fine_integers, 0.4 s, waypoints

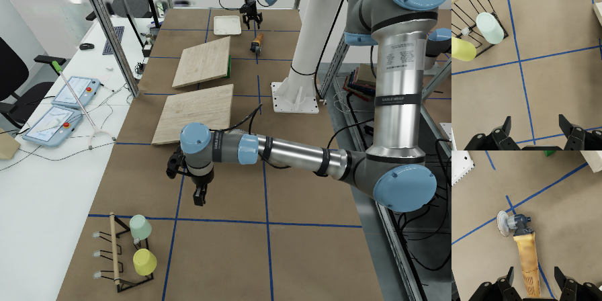R 226 -584 126, -22 16 -96, 86 -44 -27, 78. L 463 775 254, -1 0 -100, -17 -99 0, 87. Camera 374 1121 1000, 3 -57 -82, -100 -3 -1
22552,-58383,12585,-24607,-14969,1535,7792,46294,77549,25398,31278,-2717,-130,8735

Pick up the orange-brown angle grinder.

20097,-56542,5922,-23005,-16809,1774,7803,46294,77550,25399,31278,-2716,-130,8734
